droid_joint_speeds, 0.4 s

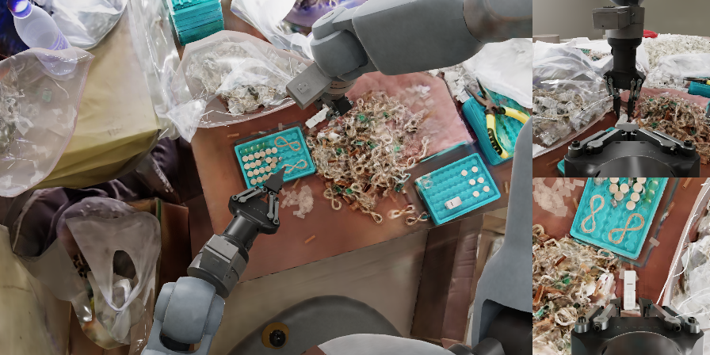R joints -130 -51 51 92 45 -14 -31, 436 -319 14, 0 0 -100, 100 8 0, 24. L joints 55 -66 17 -109 -14 22 16, 367 -173 106, 40 -85 -34, -91 -42 0, 0. Camera 168 -2 1117, 20 -13 -97, -56 -83 0

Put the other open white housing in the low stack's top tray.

[0.00, 0.00, 0.00, -0.01, 0.02, 0.00, 0.00, 0.89, 0.00, 0.00, 0.00, 0.00, 0.00, 0.00, 0.00, 1.00]
